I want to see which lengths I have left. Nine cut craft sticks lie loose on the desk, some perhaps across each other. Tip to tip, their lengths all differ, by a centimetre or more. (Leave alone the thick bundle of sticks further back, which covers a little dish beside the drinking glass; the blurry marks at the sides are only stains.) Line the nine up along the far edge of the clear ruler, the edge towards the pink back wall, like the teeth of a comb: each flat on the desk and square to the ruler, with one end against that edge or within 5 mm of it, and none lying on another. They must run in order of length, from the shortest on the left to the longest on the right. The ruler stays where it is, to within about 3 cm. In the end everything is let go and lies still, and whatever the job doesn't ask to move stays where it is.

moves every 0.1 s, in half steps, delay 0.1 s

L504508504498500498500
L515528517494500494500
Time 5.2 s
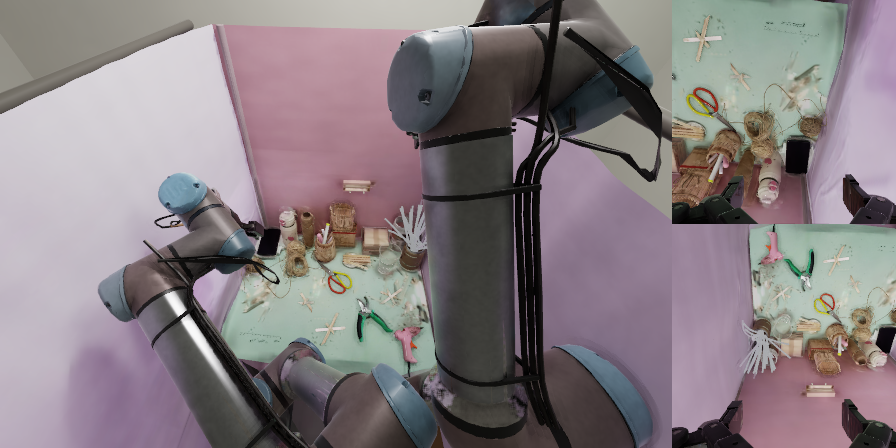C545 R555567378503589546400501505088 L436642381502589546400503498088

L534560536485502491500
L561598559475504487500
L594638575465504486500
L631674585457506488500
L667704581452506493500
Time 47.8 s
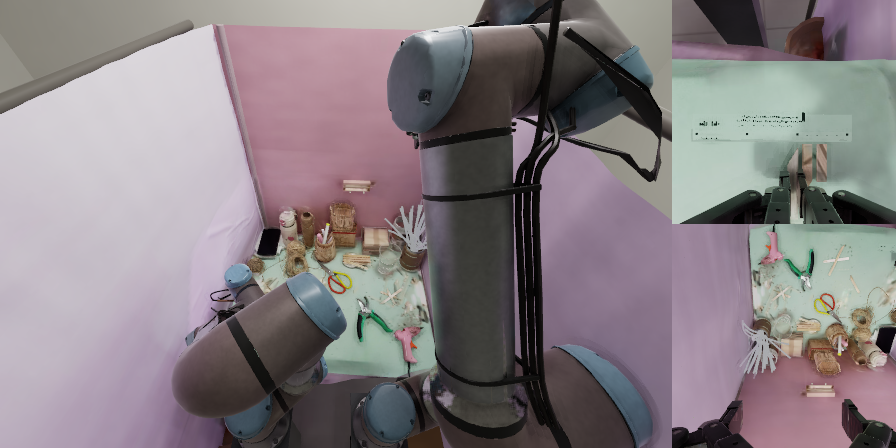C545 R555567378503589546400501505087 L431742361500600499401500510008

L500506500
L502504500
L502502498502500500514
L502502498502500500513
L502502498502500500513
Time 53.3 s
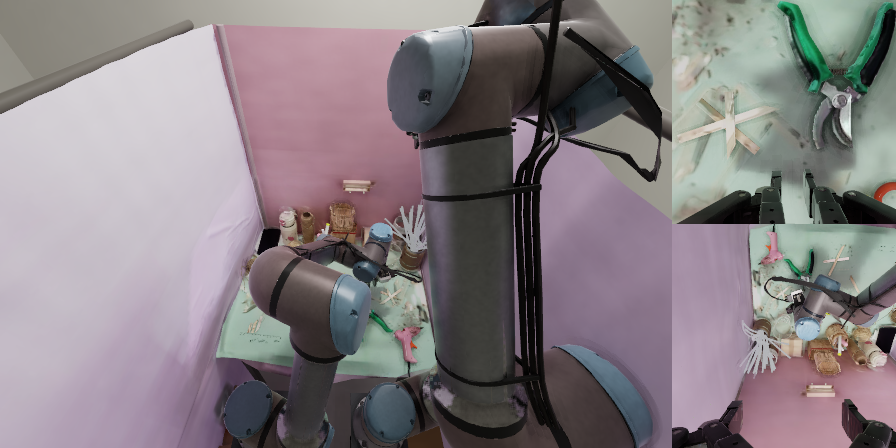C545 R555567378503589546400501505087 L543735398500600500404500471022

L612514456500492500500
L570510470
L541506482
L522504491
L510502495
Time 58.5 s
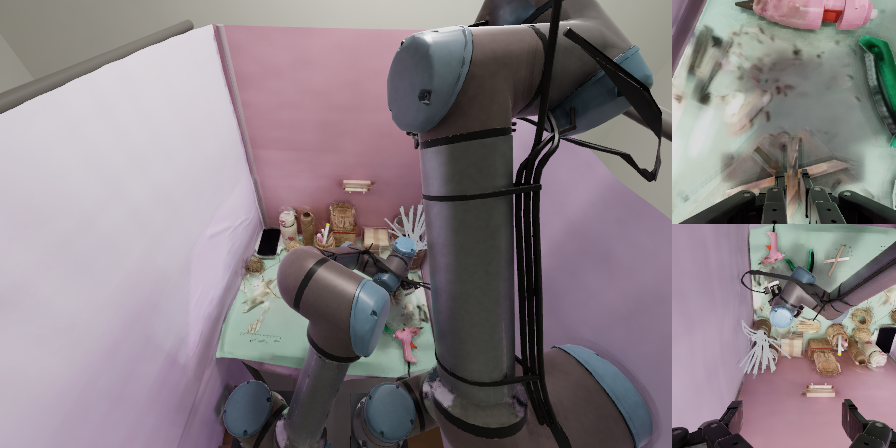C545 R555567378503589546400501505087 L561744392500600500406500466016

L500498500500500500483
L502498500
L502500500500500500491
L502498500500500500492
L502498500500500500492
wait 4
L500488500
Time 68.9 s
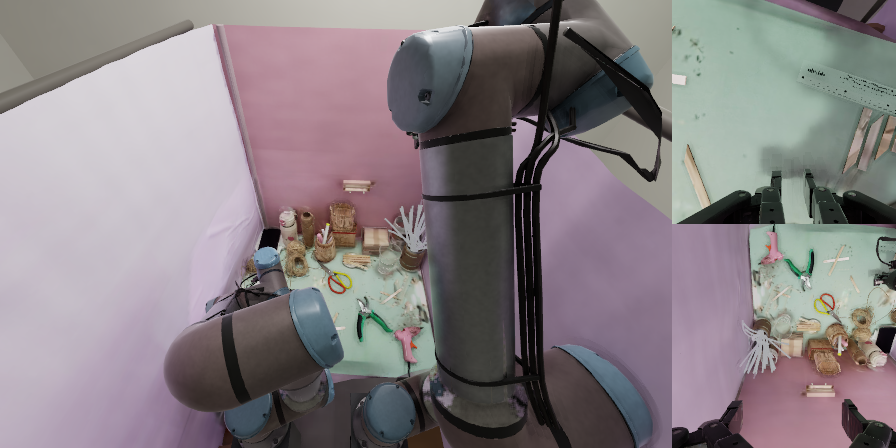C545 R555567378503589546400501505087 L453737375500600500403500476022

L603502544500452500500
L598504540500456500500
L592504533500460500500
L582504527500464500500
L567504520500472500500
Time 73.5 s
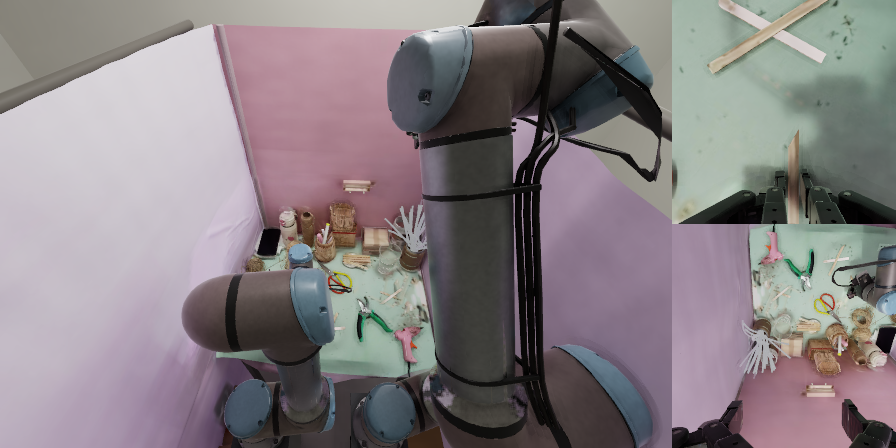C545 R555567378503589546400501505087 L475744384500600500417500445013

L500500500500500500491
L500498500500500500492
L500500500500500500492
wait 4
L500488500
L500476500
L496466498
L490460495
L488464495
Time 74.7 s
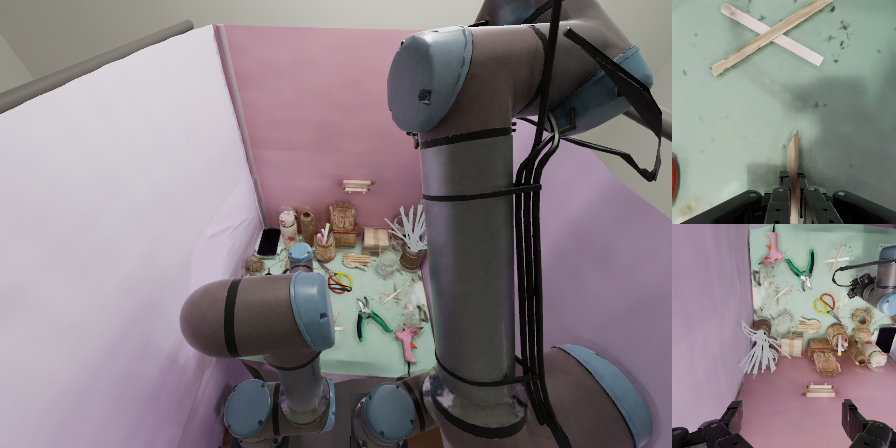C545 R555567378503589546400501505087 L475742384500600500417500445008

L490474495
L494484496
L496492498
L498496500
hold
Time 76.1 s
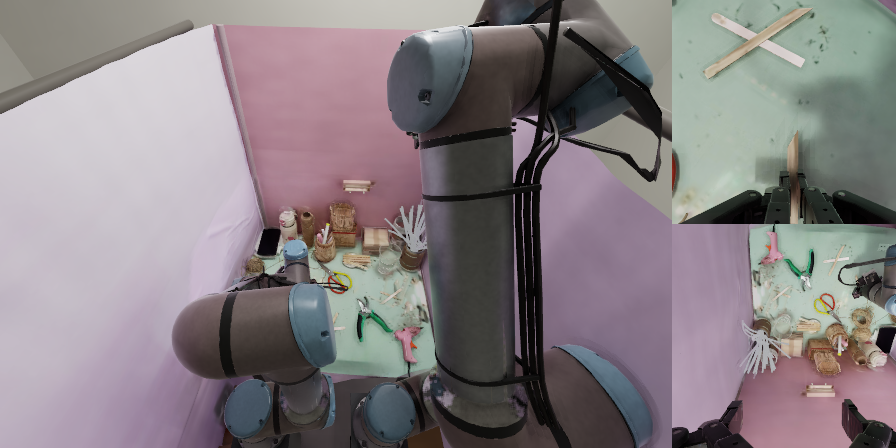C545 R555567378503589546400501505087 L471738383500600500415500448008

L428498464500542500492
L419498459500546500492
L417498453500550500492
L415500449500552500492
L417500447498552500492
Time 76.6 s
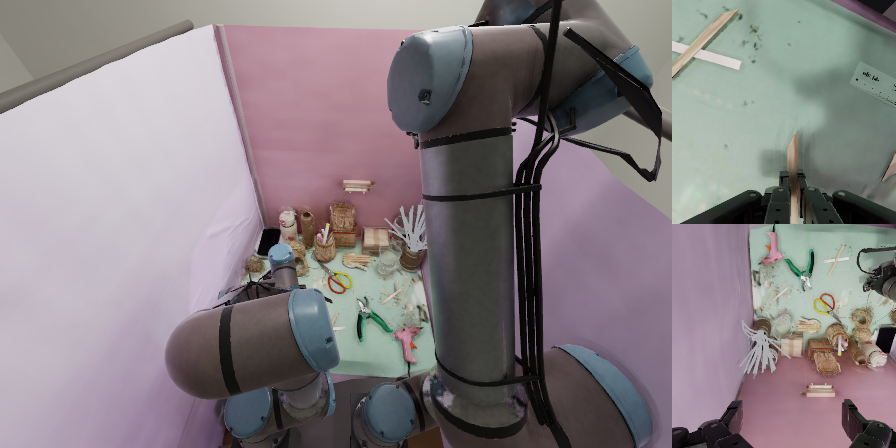C545 R555567378503589546400501505087 L460737378500600500405500467008

L423502444498552500492
L429502444498550500492
L435504446500548500492
L443504449500544500492
L453504455500538500492
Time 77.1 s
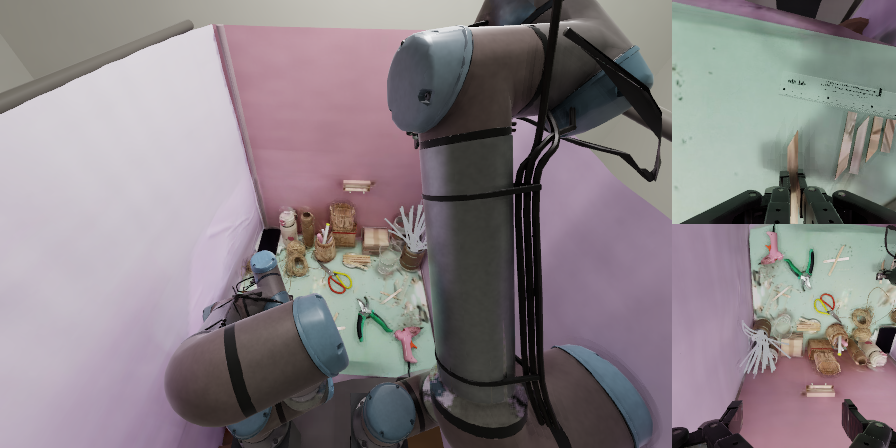C545 R555567378503589546400501505087 L449737370500600500400500493008

L464504462500532500492
L474504471500522500492
L485504481500514500492
L491504486500508500492
L496502492
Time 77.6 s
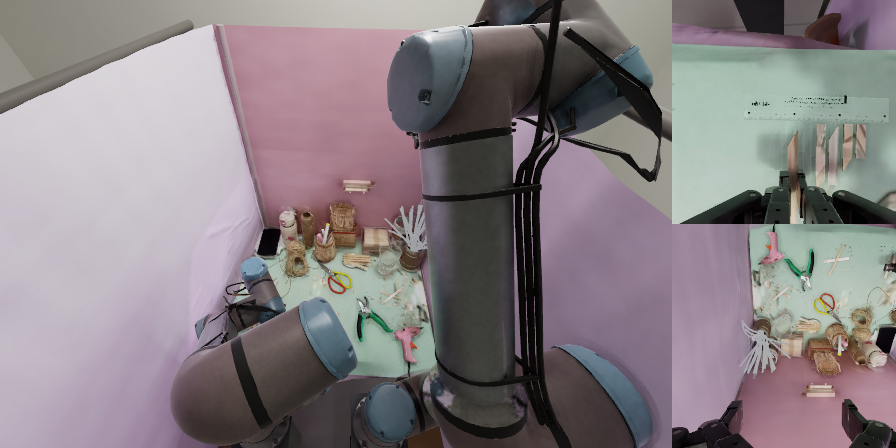C545 R555567378503589546400501505087 L443737365500600500400500509008

L498502496
hold
hold
hold
L500510498
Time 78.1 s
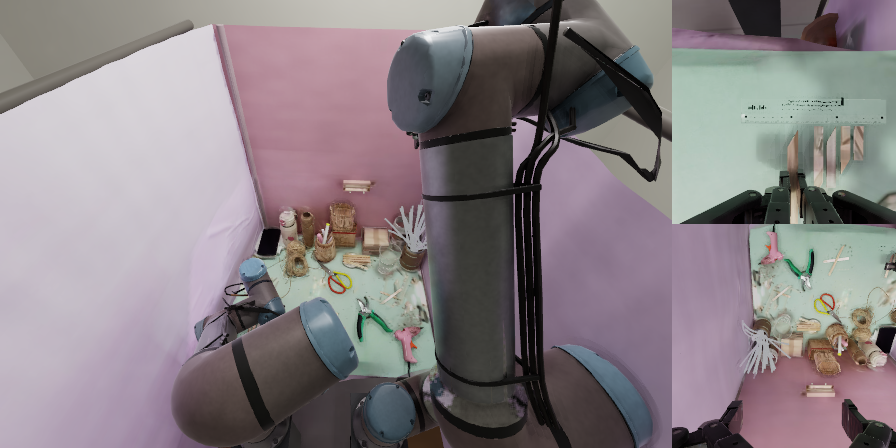C545 R555567378503589546400501505087 L443738364500600500400500510008

L500518498
L500524500
L500526500
L500526500
L500526500
L500524500
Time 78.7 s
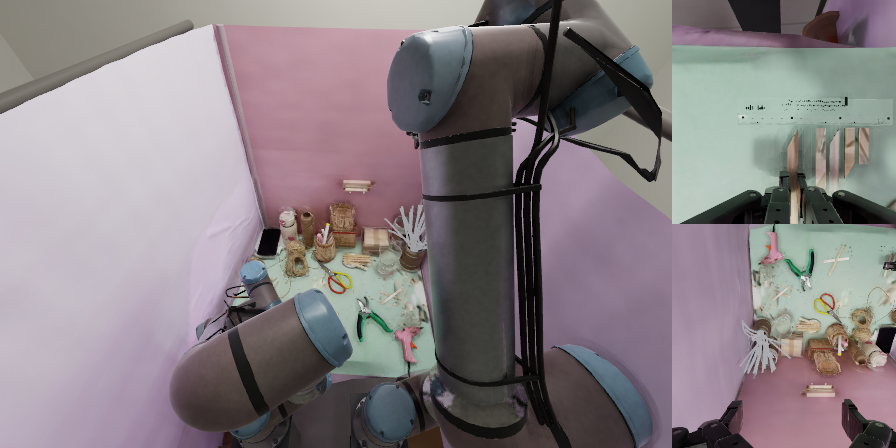C545 R555567378503589546400501505087 L443741364500600500400500510008

L500518500
L500512500
L500506500
hold
L500500500498500500514
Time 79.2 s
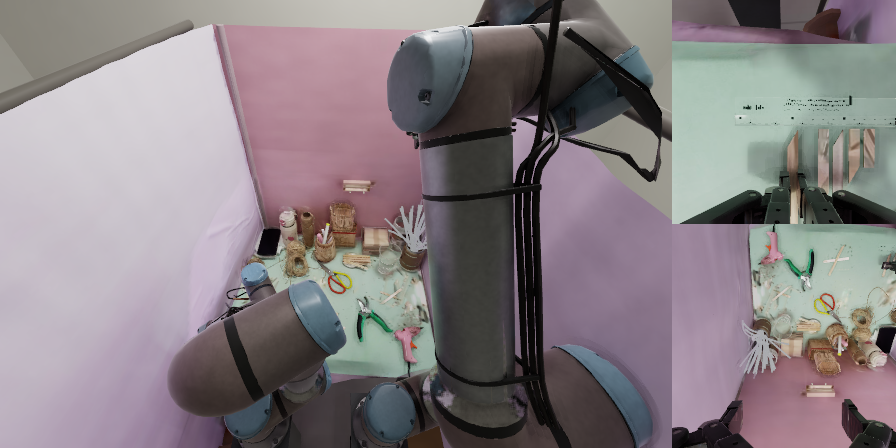C545 R555567378503589546400501505087 L443743364500600500400500510008

L500500500498500500513
L500498500500500500513
L500498502500500500513
L500498502500500500512
hold
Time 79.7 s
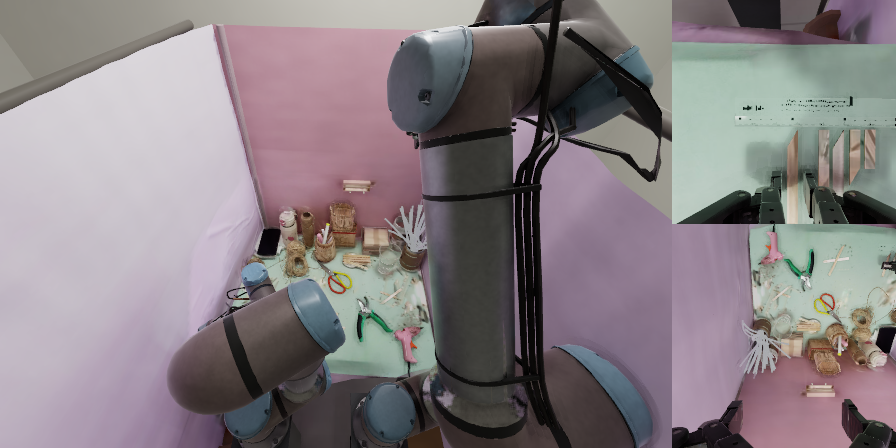C545 R555567378503589546400501505087 L443744364500600500400500510022

hold
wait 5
L500490498
L500480498
L508472500
L514464503
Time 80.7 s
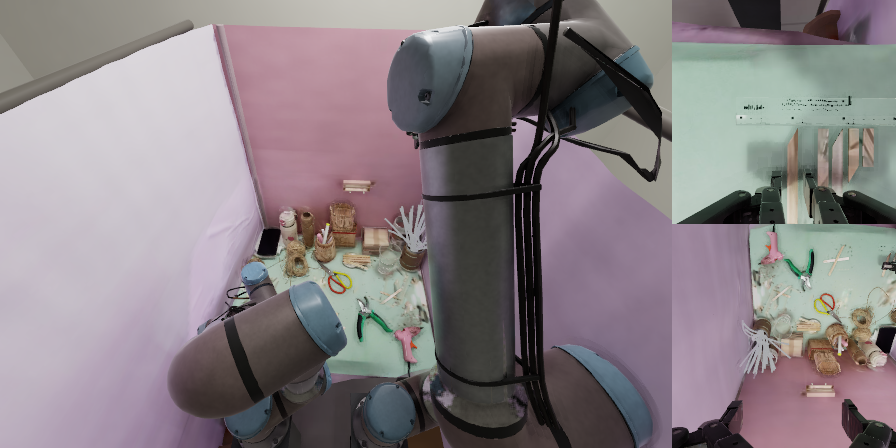C545 R555567378503589546400501505087 L443742364500600500400500510022

L514470503
L512478503
L506488502
L504494500
hold
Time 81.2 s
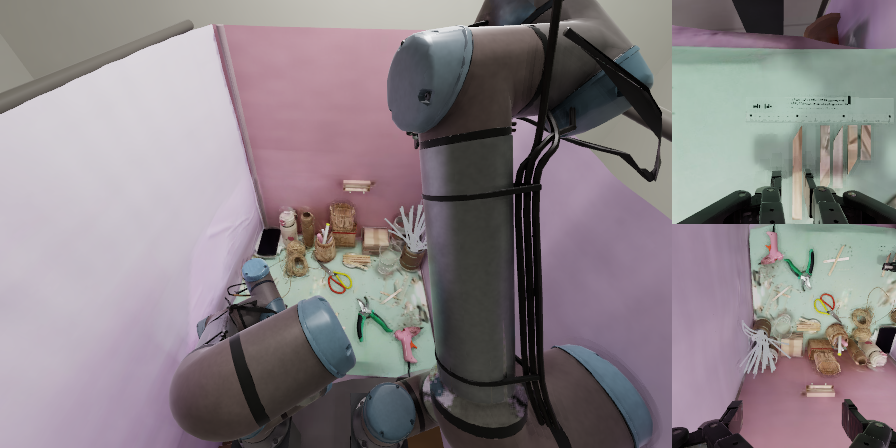C545 R555567378503589546400501505087 L444739365500600500400500510022

hold
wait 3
L502500506
L513496521500506500500
L531488544500514500500
L556482573500524500500
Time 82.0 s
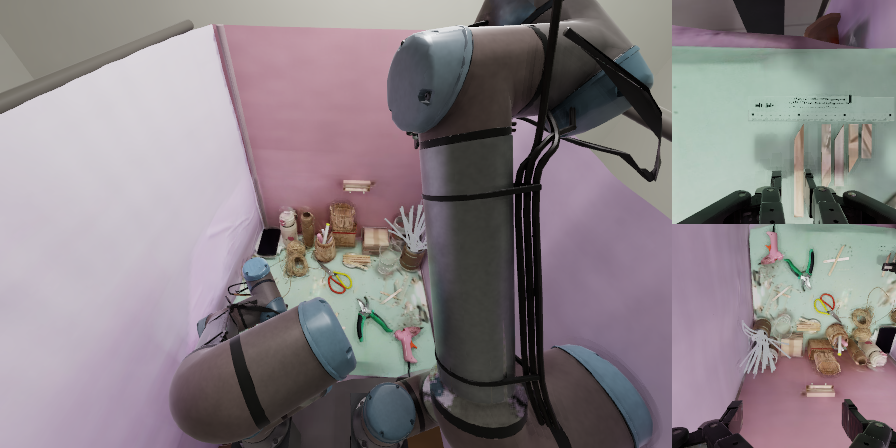C545 R555567378503589546400501505087 L445738365500600500401500511022

L588476601500534500500
L625474623500542500500
L666474639500550500500
L711476644500556500500
L677484610500546500500
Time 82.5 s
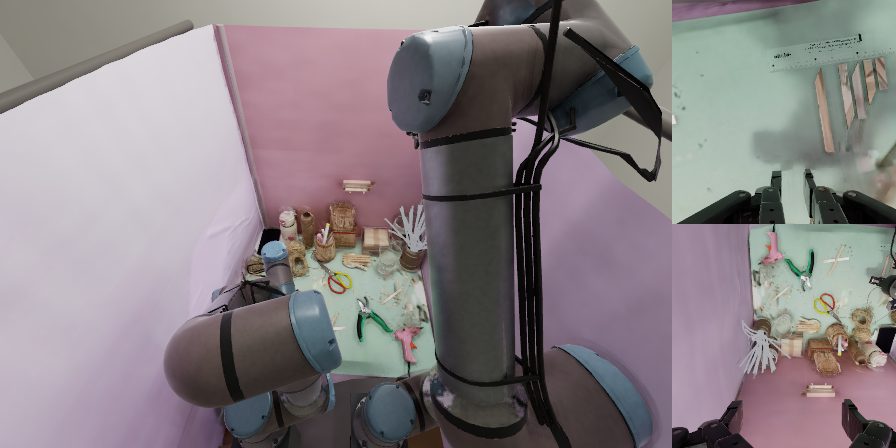C545 R555567378503589546400501505087 L459734381500600500404500528022

L710490602500548500500
L745496588500550500500
L702498565500540500500
L741504552500544500500
L770510533500548500500
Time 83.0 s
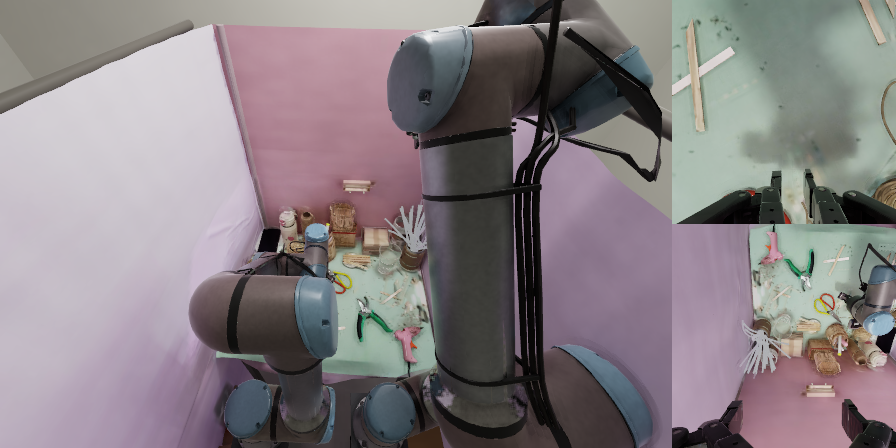C545 R555567378503589546400501505087 L491732397500600500414500552022

L721510519500538500500
L748514500498542500500
L759520479498542500500
L707518476498534500500
L714520462500534500500
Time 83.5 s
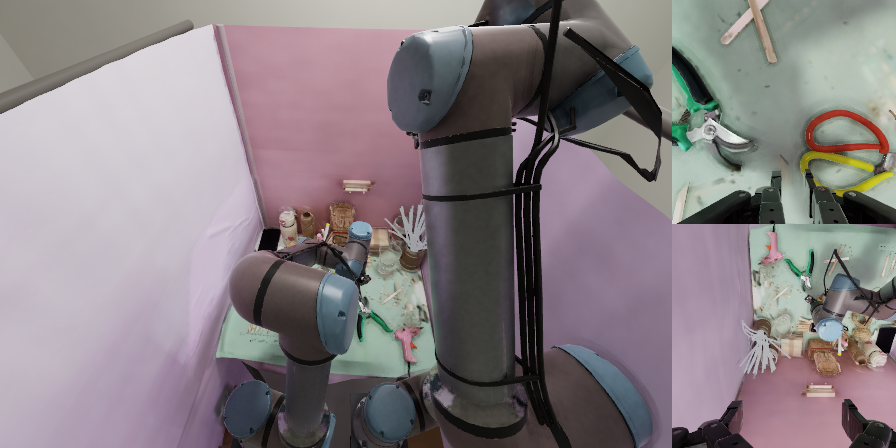C545 R555567378503589546400501505087 L527734399500600500428500569022

L701522450500532500500
L685522445500530500500
L649518451500524500500
L600514464500516500500
L559510477500508500500
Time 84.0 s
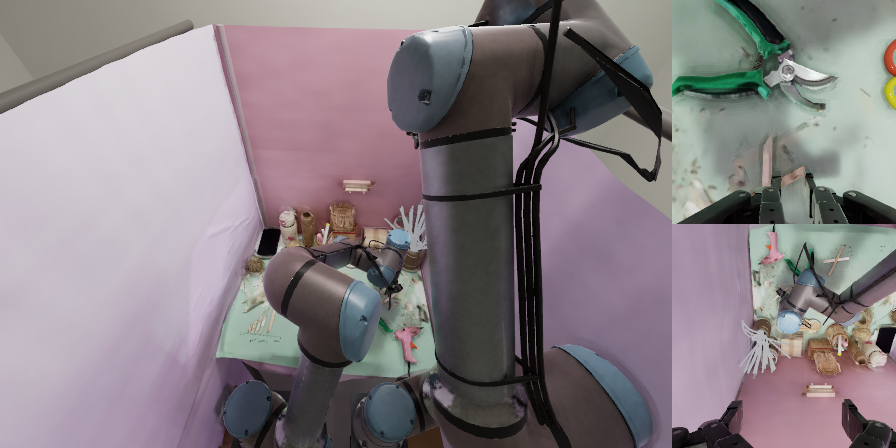C545 R555567378503589546400501505087 L556736393500600500440500580022

L531506488
L514504493
L506502498
L502502498
hold
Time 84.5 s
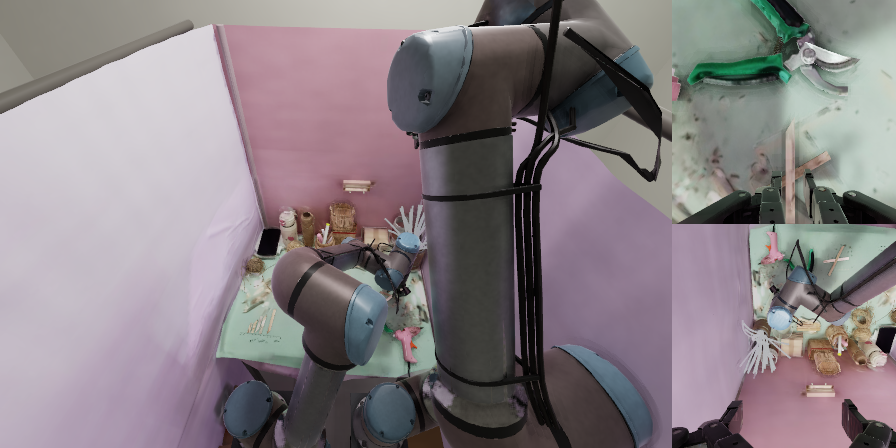C545 R555567378503589546400501505087 L561737391500600500442500581022

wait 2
L500506500
L500510500
L500514500
L502516500
L500516500
L500516500
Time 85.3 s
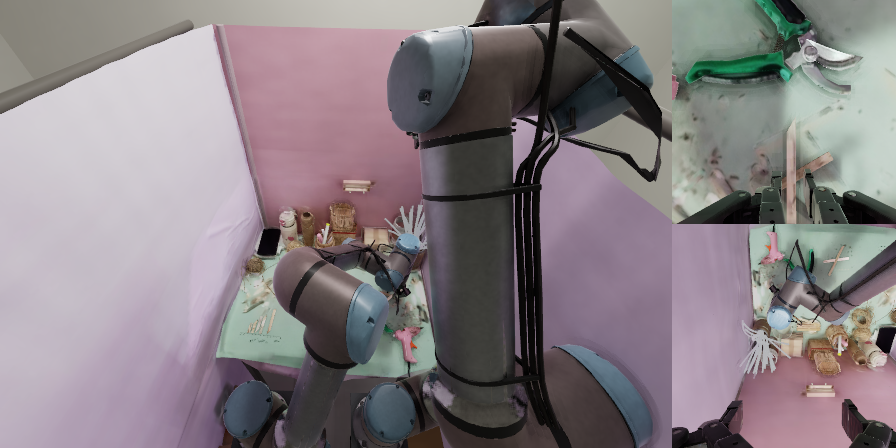C545 R555567378503589546400501505087 L562739391500600500442500581022

L500514500
L500512500500498500500
L500512500500498500494
L500510500500498500494
L500510500500498500494
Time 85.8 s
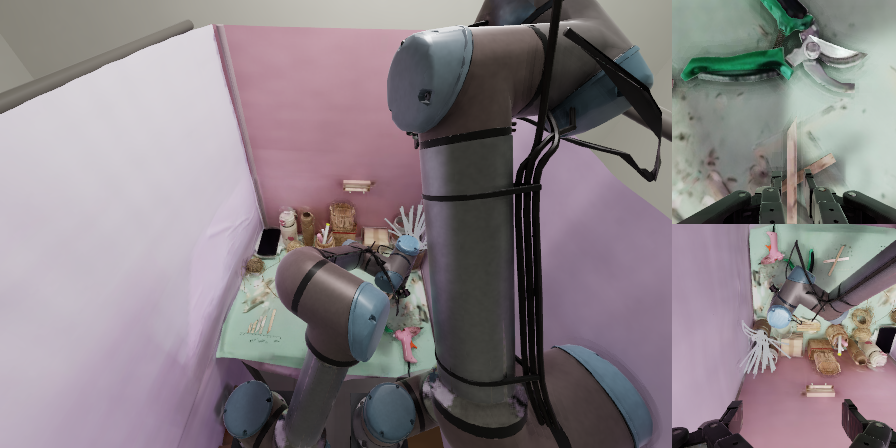C545 R555567378503589546400501505087 L562741391500600500441500581022

L500510498
L500510498
L500510498
L500508500
L498508500
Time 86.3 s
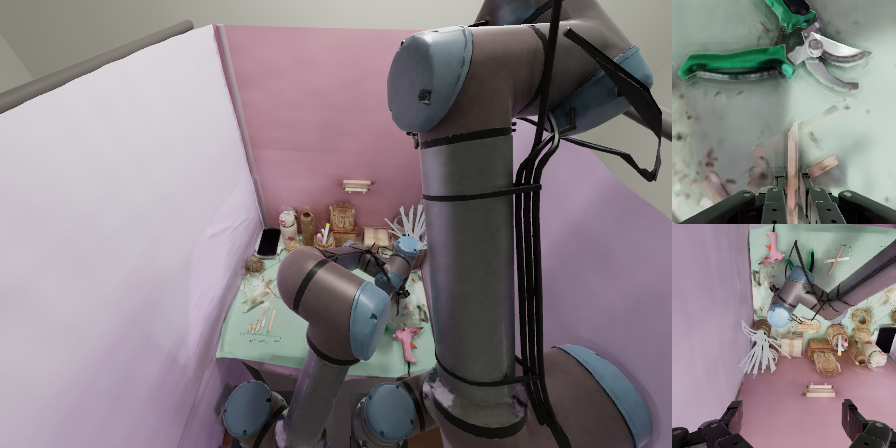C545 R555567378503589546400501505087 L562742391500600500441500580016

L498508500
L498508500
L498510500
L500508500
L500506500
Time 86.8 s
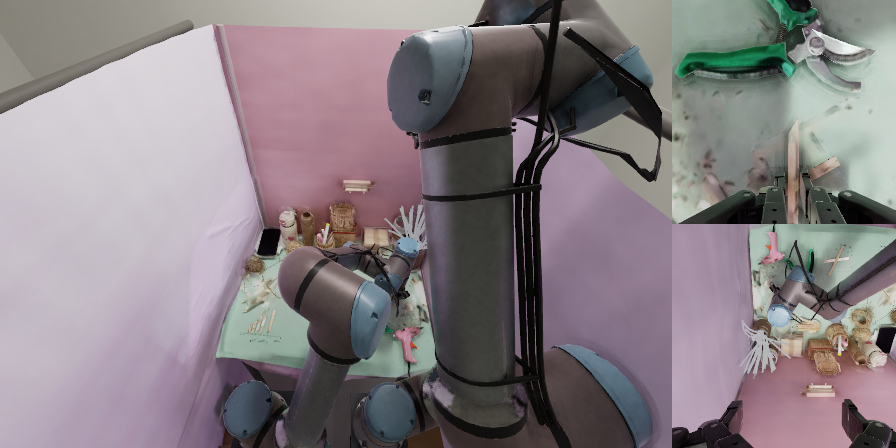C545 R555567378503589546400501505087 L562743391500600500441500580016

L500504500
hold
hold
hold
L498500500500500500483
L498500500500500500483
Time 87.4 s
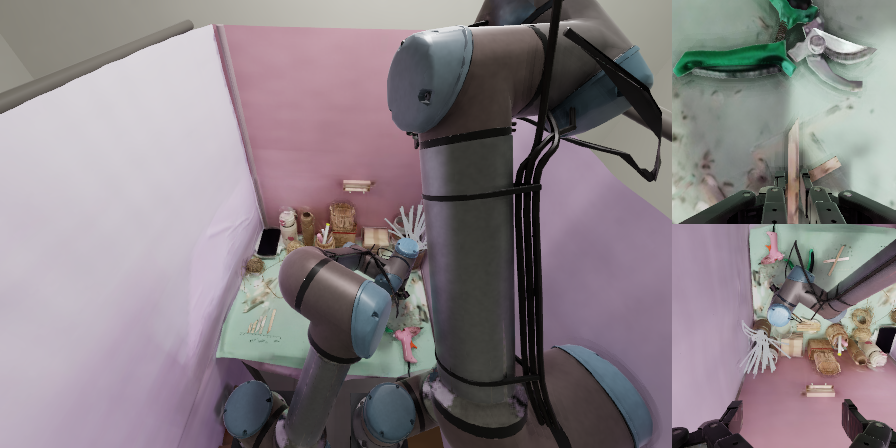C545 R555567378503589546400501505087 L562744391500600500441500580016

L498500500500500500483
hold
L500500500500500500491
L500498500500500500492
L500498500500500500492
L500498500500500500492
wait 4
L500488500
L500476500
L498466500
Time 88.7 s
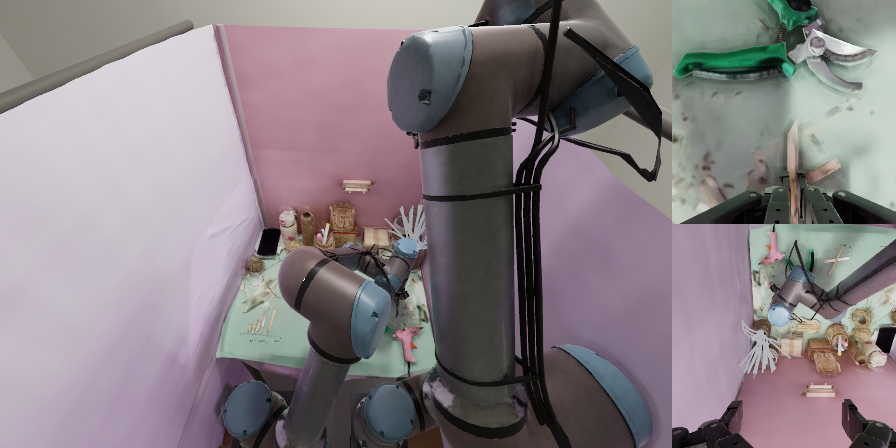C545 R555567378503589546400501505087 L562744390500600500441500580009

L494458500
L492454500
L490454499
L490462499
L494474498
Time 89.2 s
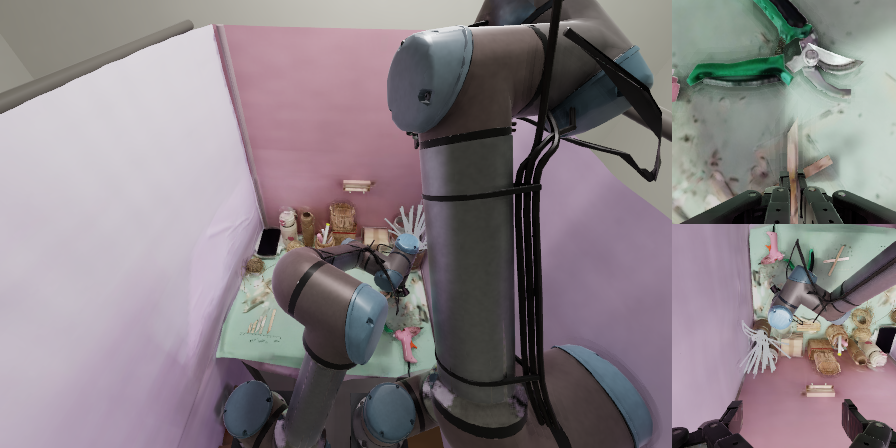C545 R555567378503589546400501505087 L561738390500600500441500580009

L496484500
L498492500
L500496500
hold
hold
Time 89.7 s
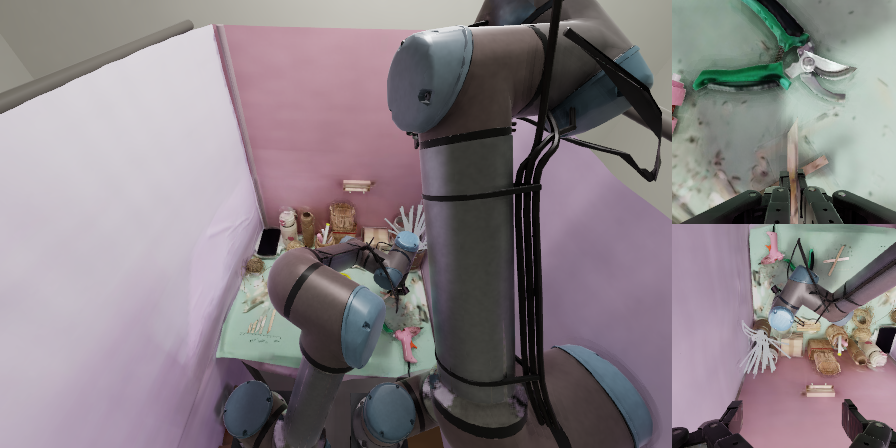C545 R555567378503589546400501505087 L560735390500600500441500580009

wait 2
L486500505
L451496517500492500492
L394492534500484500492
L326488546500472500492
L260484550500460500492
L298486538500466500492
L259488524500458500492
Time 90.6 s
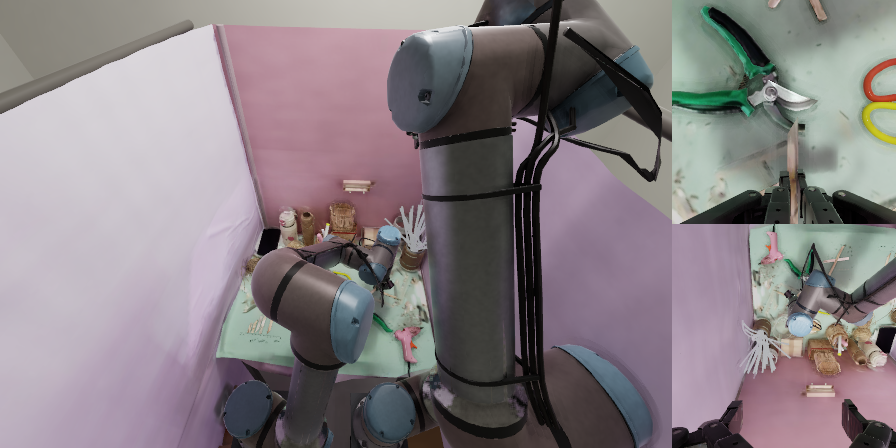C545 R555567378503589546400501505087 L542733396500600500433500574009

L228490502500452500492
L275494495500460500492
L246498471500452500492
L232504443500446500492
L287506446500456500492
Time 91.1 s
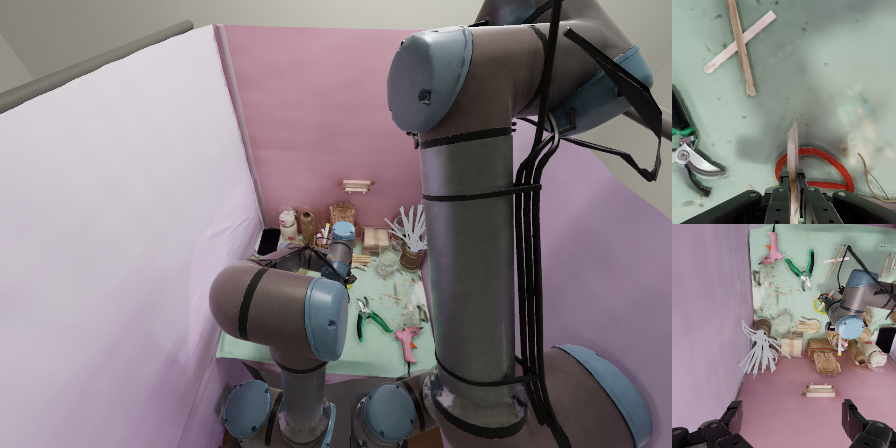C545 R555567378503589546400501505087 L505732397500600500418500557009

L275512421500450500492
L282518396500448500492
L284526374500444500492
L302532361500444500492
L334534361500448500492
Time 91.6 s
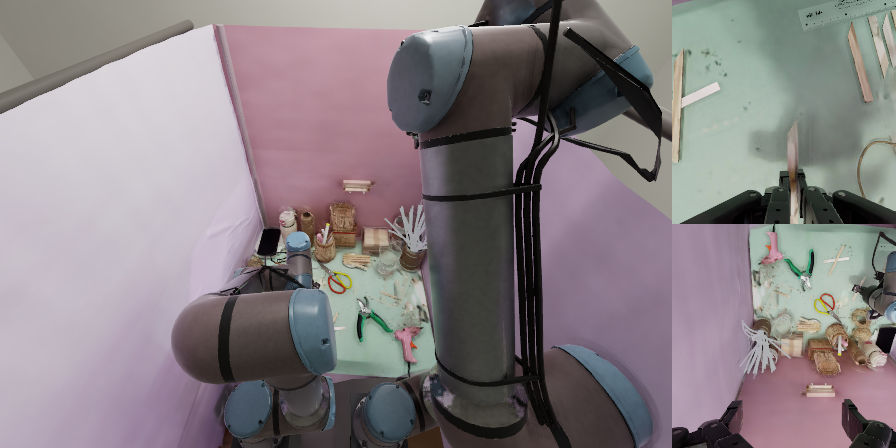C545 R555567378503589546400501505087 L470733385500600500406500533009

L373532377500456500492
L412526405500466500492
L446520437498478500492
L472512462498486500492
L487508481498494500492
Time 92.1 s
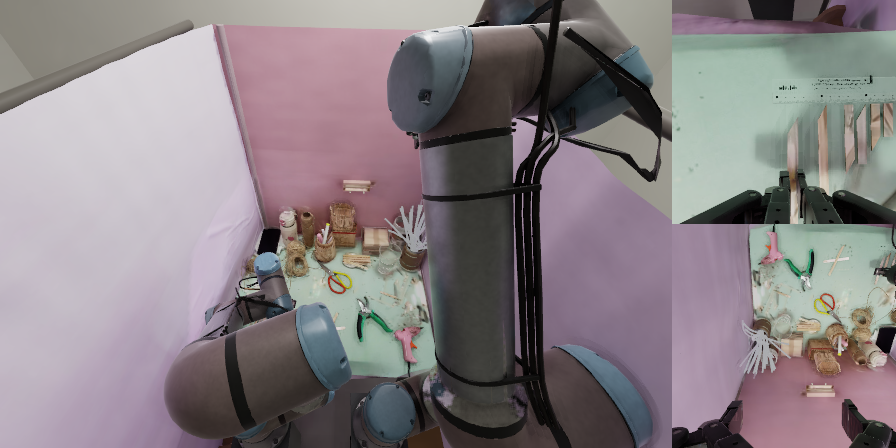C545 R555567378503589546400501505087 L452737368500600500401500512009

L493504490
L498504494
L500502496
L500502496
hold
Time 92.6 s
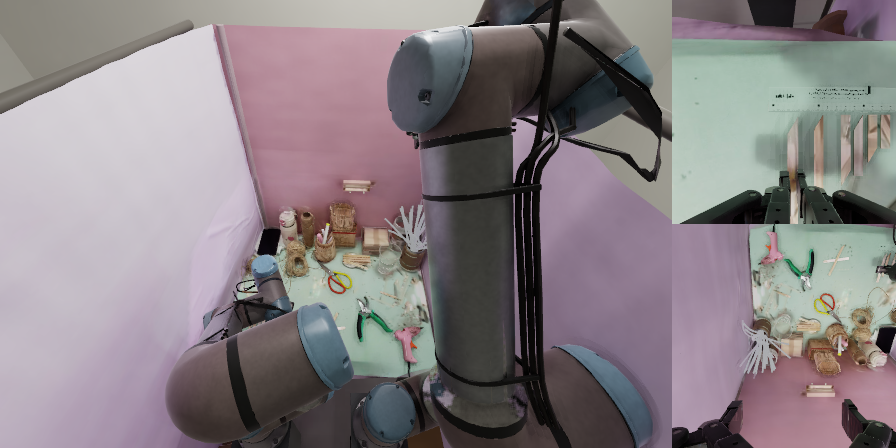C545 R555567378503589546400501505087 L451738367500600500401500510009

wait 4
L500508502
L500516502
L500522502
L500526500
L500528500
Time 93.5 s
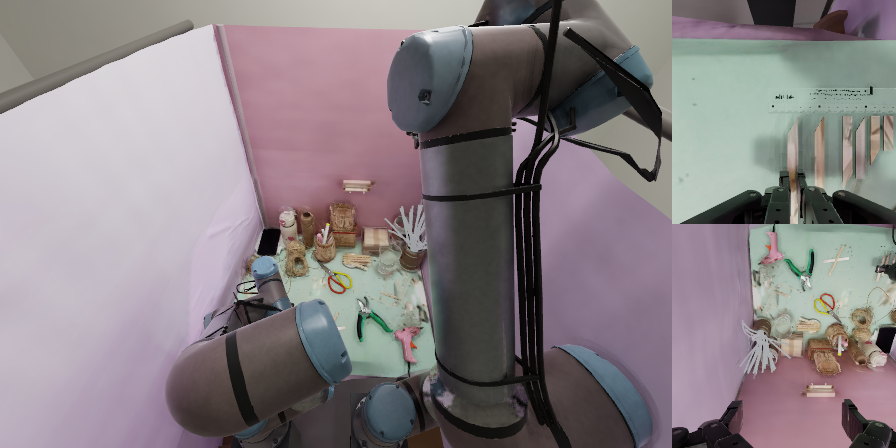C545 R555567378503589546400501505087 L451739366500600499401500510009

L500526500
L500524500
L500518500
L500512500
L500506500
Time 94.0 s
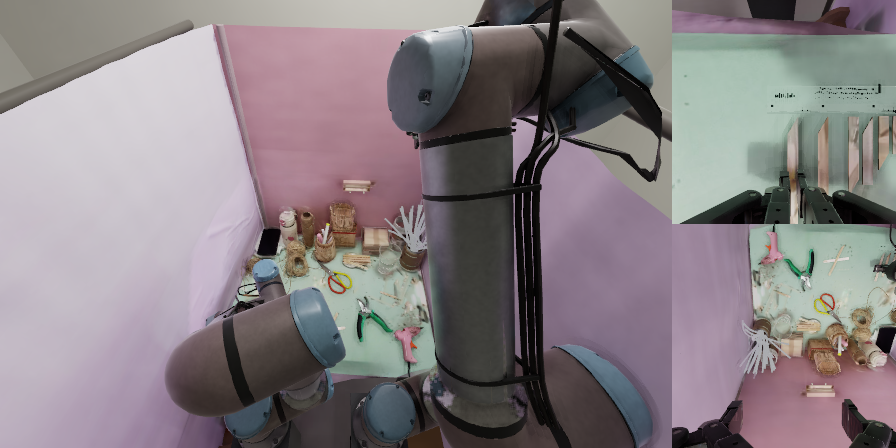C545 R555567378503589546400501505087 L451743366500600499401500510009

hold
L500502502502498500514
L500502502502498500513
L500500502500498500513
L500500500500500500513
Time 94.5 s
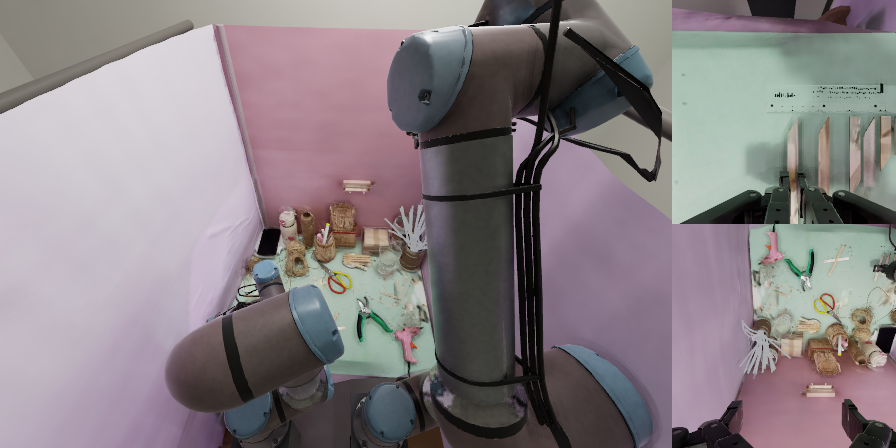C545 R555567378503589546400501505087 L451743366500600500401500510009

L500500500500500500512
hold
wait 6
L500490500
L500478500
L506470502
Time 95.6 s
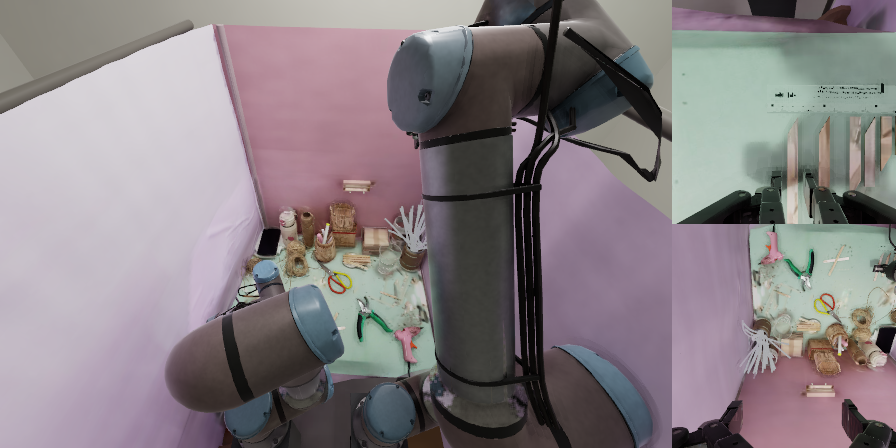C545 R555567378503589546400501505087 L451743366500600500400500510022

L512464503
L512470503
L510478503
L506486502
L504494502
